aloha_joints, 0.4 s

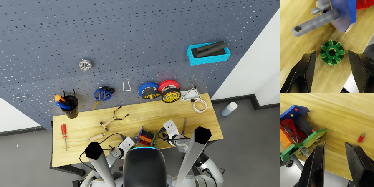R joints -18 -47 20 -23 58 55 -14, 264 -133 120, 55 31 -77, 47 -88 -2, 26. L joints -12 30 -36 3 -9 28 -15, 219 52 17, 42 -49 -76, -76 -65 0, 43. Camera 6 17 1128, 43 -3 -90, -4 -100 1
[-0.209, 0.521, -0.625, 0.048, -0.160, 0.489, -0.270, 0.53, -0.316, -0.828, 0.345, -0.396, 1.006, 0.956, -0.239, 0.32]

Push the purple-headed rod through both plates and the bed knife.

[-0.204, 0.526, -0.625, 0.048, -0.162, 0.483, -0.274, 0.53, -0.052, -0.808, 0.187, -0.454, 1.025, 0.839, -0.377, 0.32]
